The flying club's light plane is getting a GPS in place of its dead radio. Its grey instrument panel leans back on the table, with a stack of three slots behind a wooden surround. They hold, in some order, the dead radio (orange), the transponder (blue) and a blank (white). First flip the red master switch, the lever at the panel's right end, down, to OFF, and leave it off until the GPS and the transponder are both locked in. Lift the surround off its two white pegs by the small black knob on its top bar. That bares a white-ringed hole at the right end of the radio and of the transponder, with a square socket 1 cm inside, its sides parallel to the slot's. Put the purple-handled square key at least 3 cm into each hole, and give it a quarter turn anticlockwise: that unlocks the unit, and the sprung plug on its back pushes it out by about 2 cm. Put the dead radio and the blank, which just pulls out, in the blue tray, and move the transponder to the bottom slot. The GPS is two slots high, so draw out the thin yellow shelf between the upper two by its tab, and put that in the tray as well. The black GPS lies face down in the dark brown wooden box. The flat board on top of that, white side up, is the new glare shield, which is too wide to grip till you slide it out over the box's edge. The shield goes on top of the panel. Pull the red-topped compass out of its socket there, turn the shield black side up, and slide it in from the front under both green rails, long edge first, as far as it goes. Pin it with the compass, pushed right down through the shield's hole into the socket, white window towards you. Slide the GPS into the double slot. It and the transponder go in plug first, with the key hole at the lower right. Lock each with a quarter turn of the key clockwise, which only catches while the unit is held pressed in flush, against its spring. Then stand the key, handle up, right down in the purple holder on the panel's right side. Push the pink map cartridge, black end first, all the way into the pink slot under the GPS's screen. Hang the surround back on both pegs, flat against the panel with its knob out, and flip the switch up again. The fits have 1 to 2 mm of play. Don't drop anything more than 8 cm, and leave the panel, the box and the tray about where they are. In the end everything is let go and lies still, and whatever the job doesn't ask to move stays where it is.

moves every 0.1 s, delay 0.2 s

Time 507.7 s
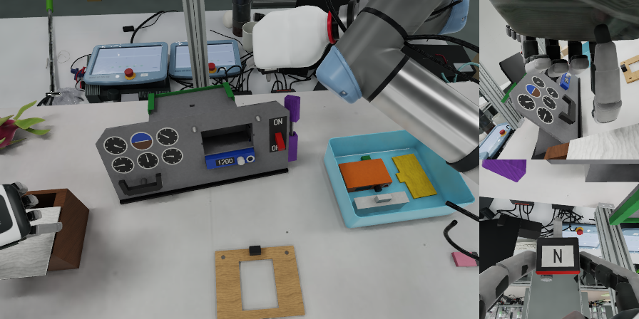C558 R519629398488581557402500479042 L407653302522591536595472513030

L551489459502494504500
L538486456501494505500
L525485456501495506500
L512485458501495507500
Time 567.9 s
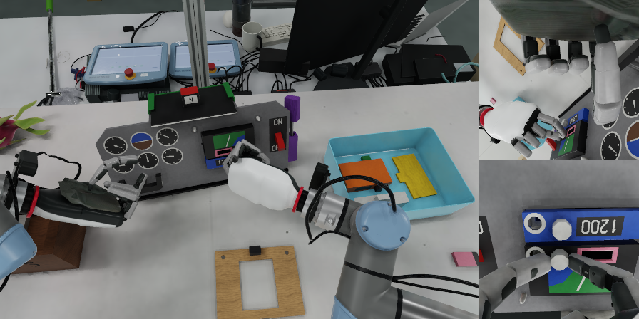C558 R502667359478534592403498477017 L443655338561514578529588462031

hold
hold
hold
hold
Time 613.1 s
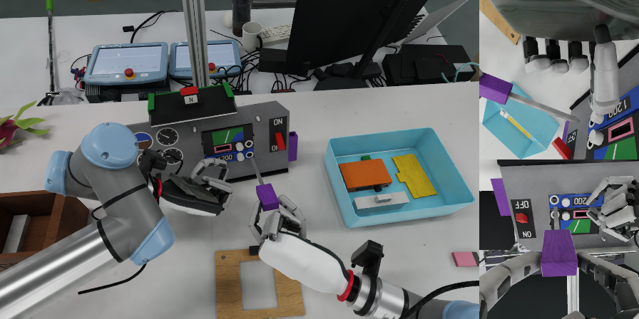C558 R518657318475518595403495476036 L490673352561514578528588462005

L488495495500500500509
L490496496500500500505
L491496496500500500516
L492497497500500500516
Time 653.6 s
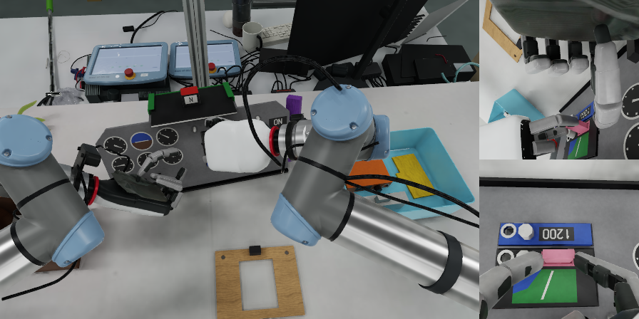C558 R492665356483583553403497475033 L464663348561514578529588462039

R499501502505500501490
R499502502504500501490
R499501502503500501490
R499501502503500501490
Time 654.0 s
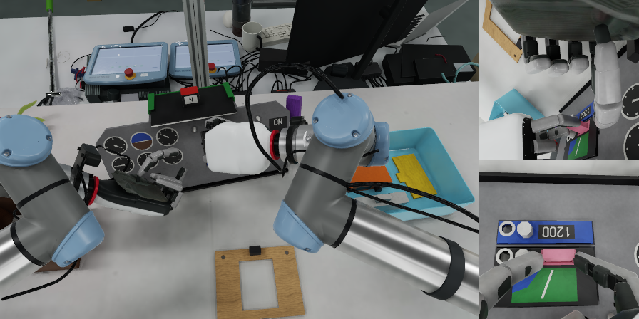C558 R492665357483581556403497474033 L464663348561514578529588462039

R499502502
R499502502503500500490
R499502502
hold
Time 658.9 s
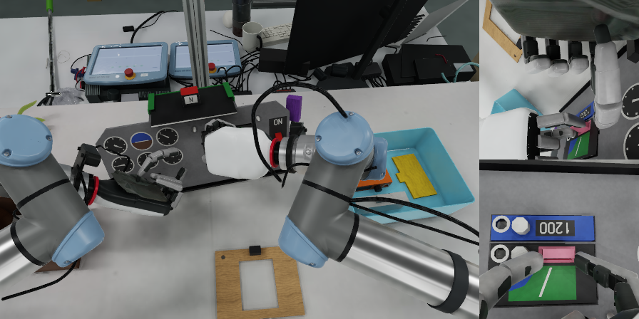C558 R491666358481575563404497474034 L464663348561514578529588462039

R501497493500500500505
R501497493499500500505
R501498494499500500505
R501498494
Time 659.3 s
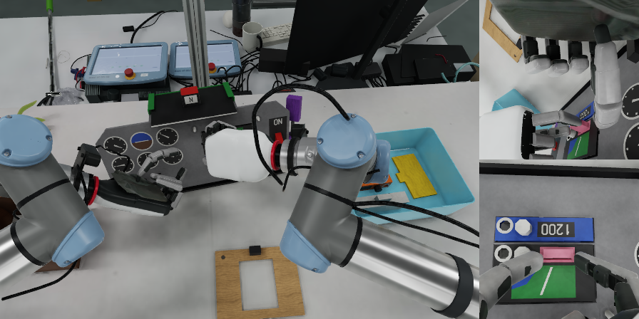C558 R492665356481575563403498474034 L464663348561514578529588462039

R500499495
R500498495
R500499496
R501498496
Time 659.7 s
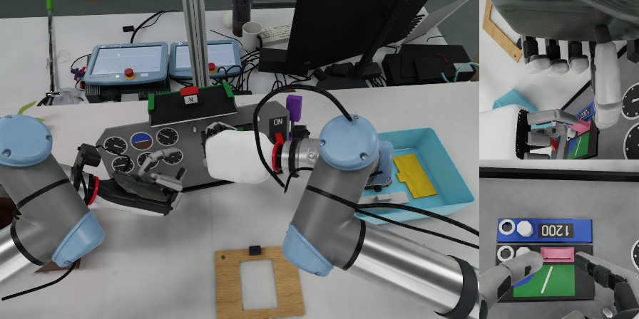C558 R492665355481576563403497474035 L464663348561514578529588462039

R500499496
R501499496
R500499496
R501498496
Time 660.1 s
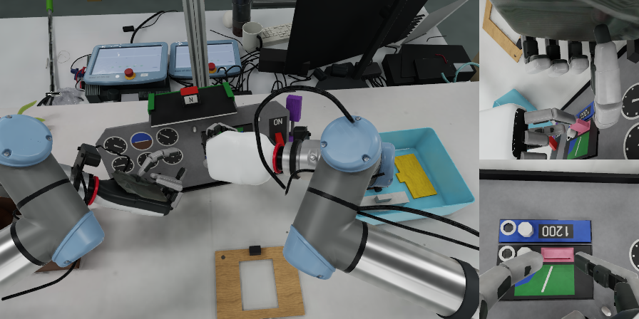C558 R492664354481576563403497474035 L464663348561514578529588462039

R500498496
R500499496
R500499497
R500499497
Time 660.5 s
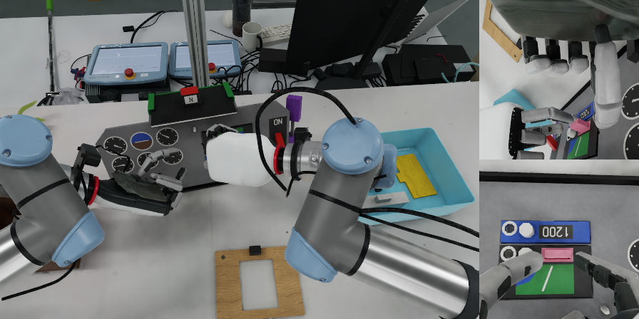C558 R493664353481576563403497474035 L464663348561514578529588462039

R501498497
R501499496
R500499497
R500500498
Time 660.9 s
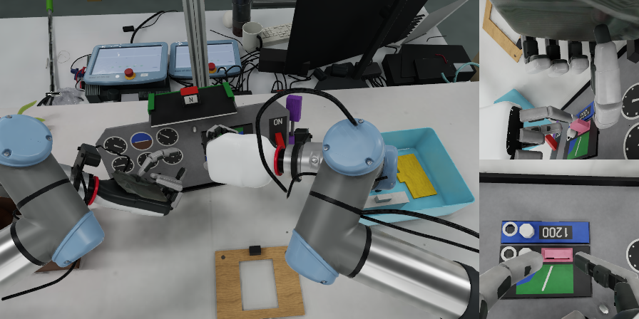C558 R493664352481576563403497474035 L464663348561514578529588462039

hold
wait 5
R521496498501500497500
R567487492503499491500
R609477484504498486500
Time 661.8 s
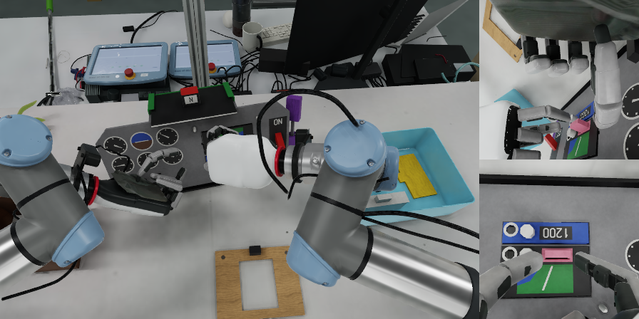C558 R493663351481576563403498474035 L464663348561514578529588462039

R604477482504499487500
R557487489502500493500
R516496497
R501499502
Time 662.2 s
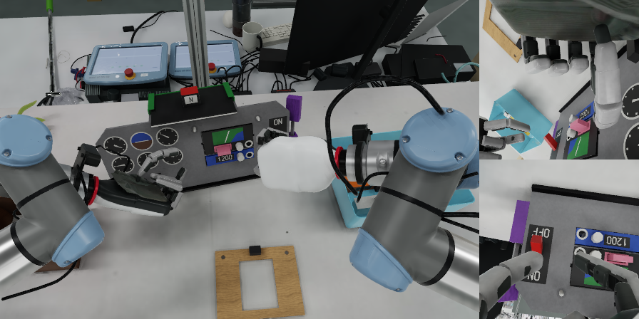C558 R524657346491575566405512473035 L463663348561514578529588462039

R500499502
R500499502
R500499502
hold
R543498511500504495500
R637491525501513485500
R630492522501513486500
R669483512500518482500
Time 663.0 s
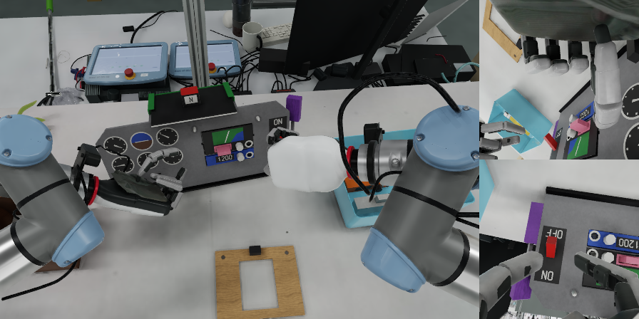C558 R535656348496575566404516476035 L463663348561514578529588462039

R633485497499515486500
R614485497499512489500
R531497496500503497500
hold
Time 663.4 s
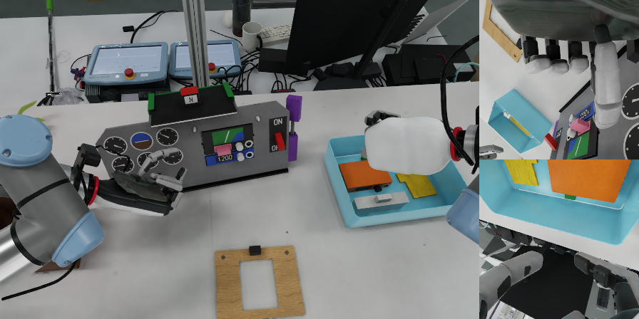C558 R590651353525573564407536495035 L463663348561514578529588462039

hold
hold
hold
L501500500
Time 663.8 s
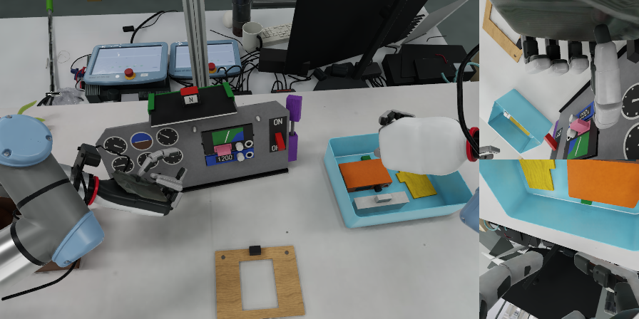C558 R594650353526572564407537496035 L463663348561514578529588462039

L503501499497498499500
L506502498494496498500
L510504496490493497500
L515504494487491496500
L518505492484489496500
L520505489482488496500
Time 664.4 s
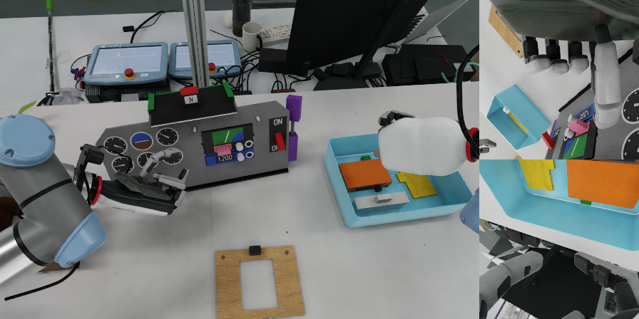C558 R594650353526572564407537496035 L465664347556519581533584457040

L522506486480487496500
L523507483478486495500
L525506480477486495500
L526506476476486495500
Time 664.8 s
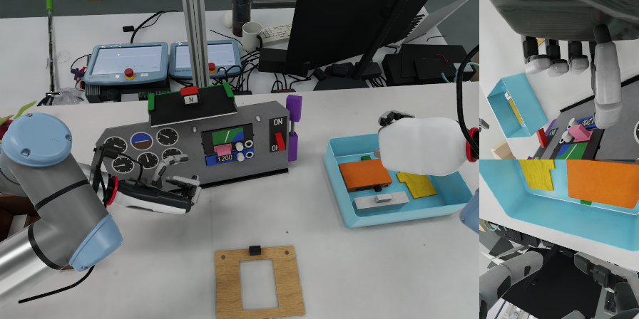C558 R594650353526572564407537496035 L471666344545535582545570445040

L527505473476486495500
L527505471476486495500
L527503470477486496500
L527500470477487496500
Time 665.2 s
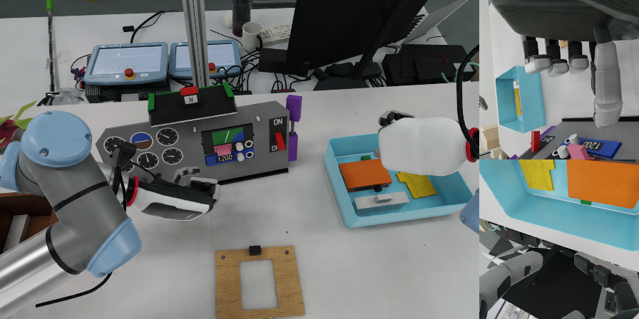C558 R594650353526572564407537496035 L480669336533556576560549437040

L526498470479488497500
L524497472481490497500
L522497474483492497500
L518496478486493497500
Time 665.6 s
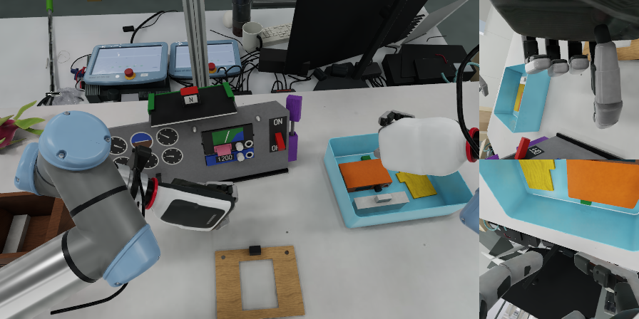C558 R594650353526572564407537496035 L488669326525574562572529437040

L514497482490495498500
L510498488494497499500
L506498494497499500500
L504499497
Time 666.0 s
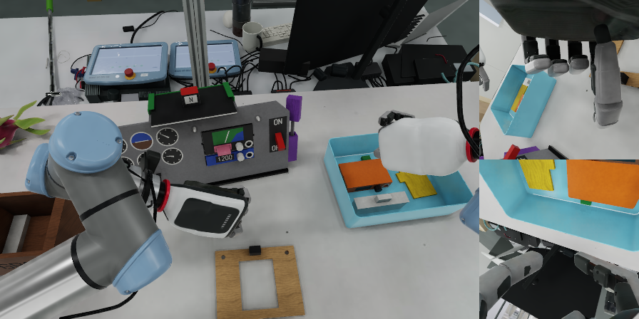C558 R594650353526572564407537496035 L494668319522583552578517440040

L502500499
L502500499
L502500499
L502500499
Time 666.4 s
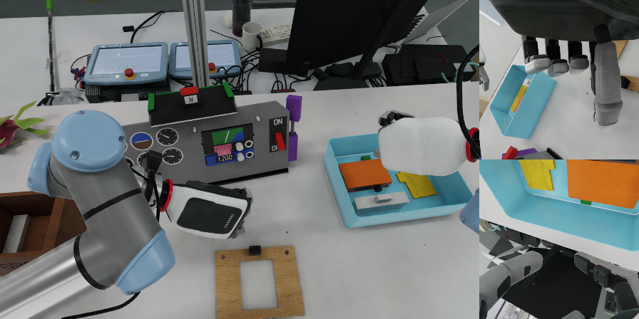C558 R594650353526572564407537496035 L495668318522584550579516440040

hold
L501502499499499500500
L504507497495494500500
L507514494489487501500
L512521489483480502500
L515524486479475502500
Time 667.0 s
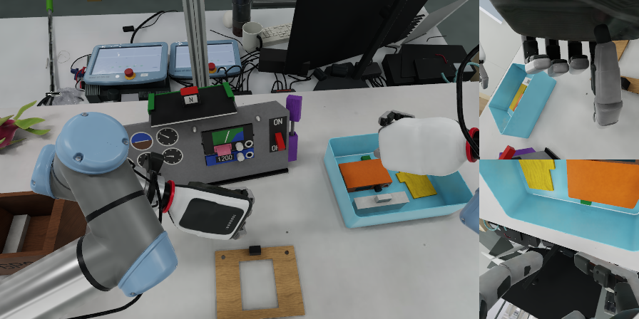C558 R594650353526572564407537496035 L495669317520586548581514443040

L519526482477472502500
L521524481476471501500
L522522480477471501500
L522518481480473500500
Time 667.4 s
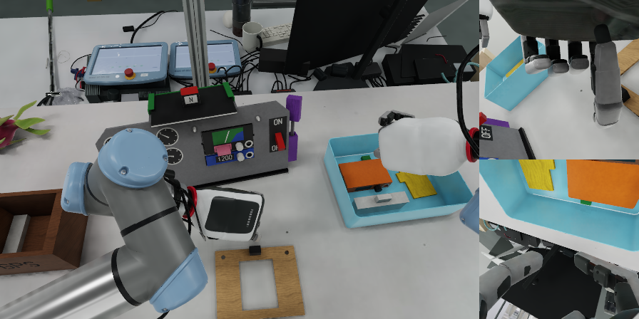C558 R594650353526572564407537496035 L501678312506596528595504468040

L520515482483476500500
L517511486487481500500
L511507492492488500500
L505503497497494500500
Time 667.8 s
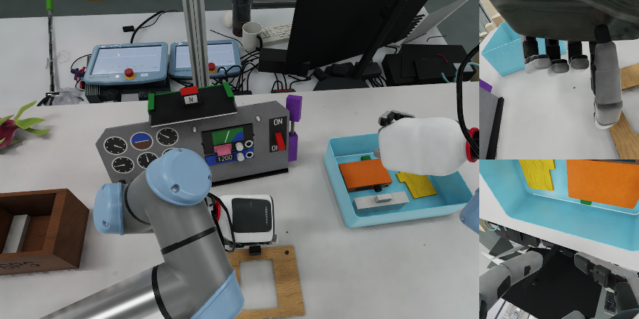C558 R594650353526572564407537496035 L509685306500600505600500500040

hold
hold
hold
hold
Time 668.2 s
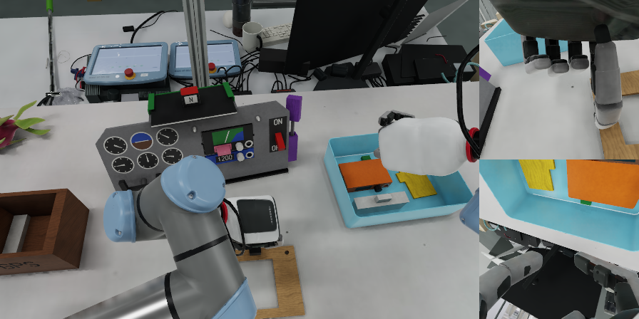C558 R594650353526572564407537496035 L511686304500600500600500508040

L499508500
L499524500
L500532500
L499523500
L499508500
hold
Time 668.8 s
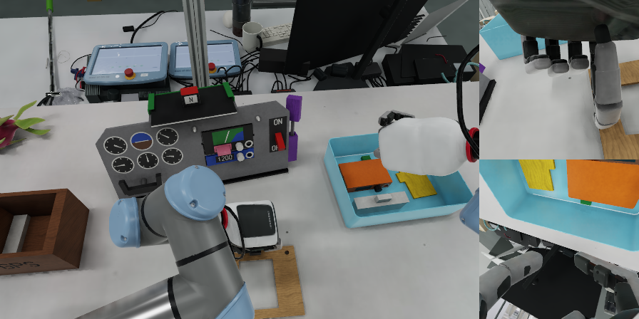C558 R594650353526572564407537496035 L511692304500600500600500508040

hold
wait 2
L500500500500500500460
L500500500500500500460
L500500500500500500480
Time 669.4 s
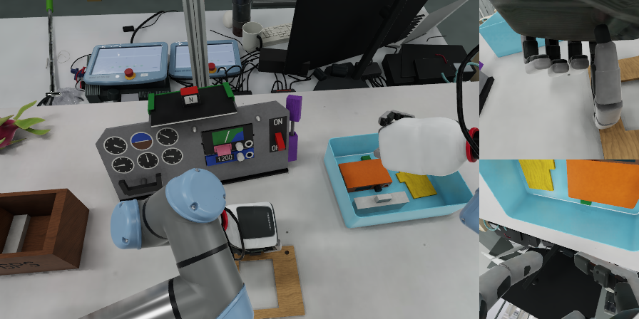C558 R594650353526572564407537496035 L511694304500600500600500508033

L500500500500500500480
L500500500500500500480
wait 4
L499491510505500500490
L497467534517501499490
L490433562532501498490
L478401581543499498490
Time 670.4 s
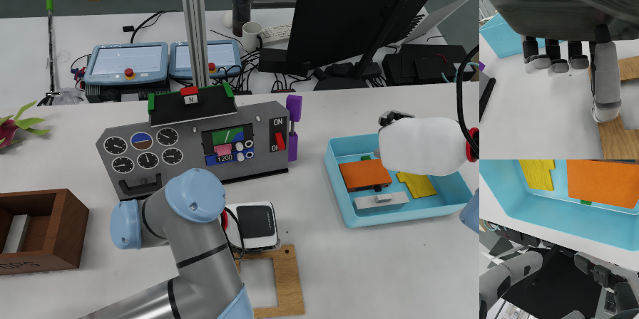C558 R594650353526572564407537496036 L511692306500600504600499508027

L464384581546496500490
L458388566541494501490
L465419542528495501490
L481461520513497501490
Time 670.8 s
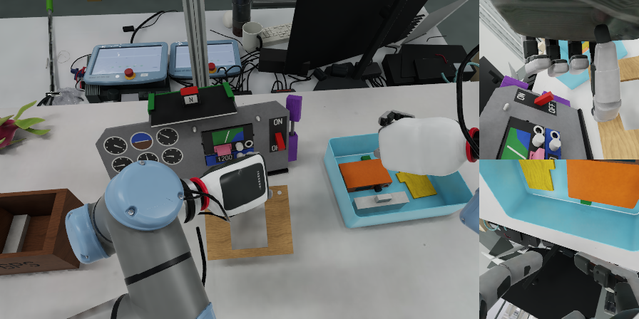C558 R594650353526572564407537496036 L502658332501586551600495508027

L494490506503499501490
L499499502
L500498501
L500498501
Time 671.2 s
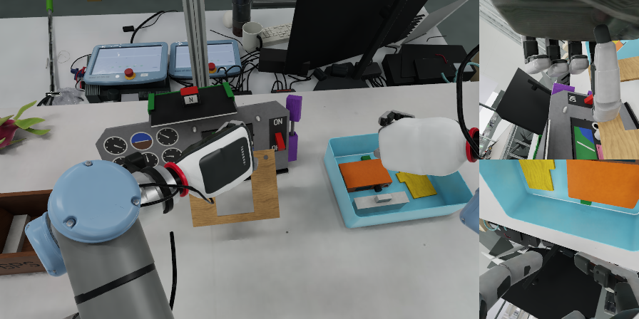C558 R594650353526572564407537496036 L495643339497575566599494510027

L500498501
L501498501
hold
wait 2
L501501504502500500490
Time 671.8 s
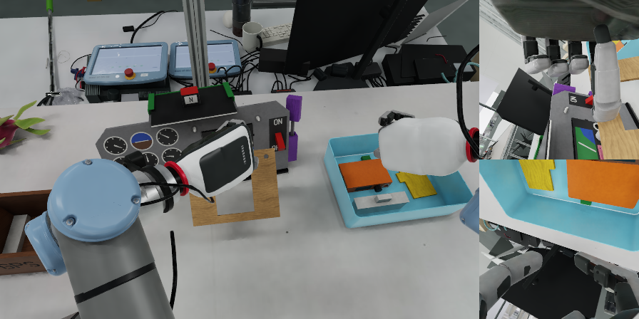C558 R594650353526572564407537496036 L496643339497575566599494510027

L503502515508499501490
L506503528516498502490
L506506535522497504490
L504506536525495506490
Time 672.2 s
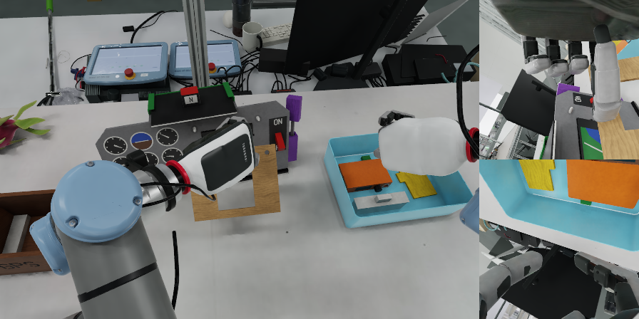C558 R594650353526572564407537496036 L496642343497571570599494511027

L499507532525493506490
L495507525522492506490
L492508516517493505490
L493507508511495504490
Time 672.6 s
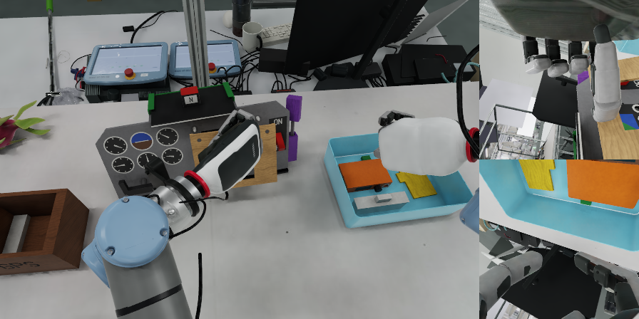C558 R594650353526572564407537496036 L497643355487546588599497516027

L496505502505497502490
L499504499
L500503498
L501502498
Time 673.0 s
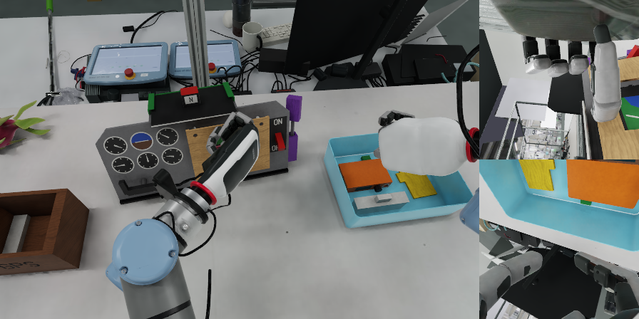C558 R594650353526572564407537496036 L495645359480534592598499521027

L501501498
L501501498
hold
hold
hold
